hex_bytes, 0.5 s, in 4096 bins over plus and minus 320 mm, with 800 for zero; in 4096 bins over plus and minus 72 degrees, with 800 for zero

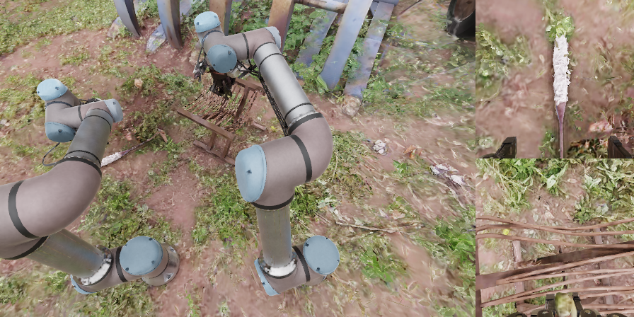R -60 747 739, 14 99 1, -64 9 -76, 19. L -590 860 626, 2 99 14, -50 -11 86, 88. Camera 1075, -2 86 51, 100 2 0

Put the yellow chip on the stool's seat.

7FB80D8078048007E5FFF800800800800800800011
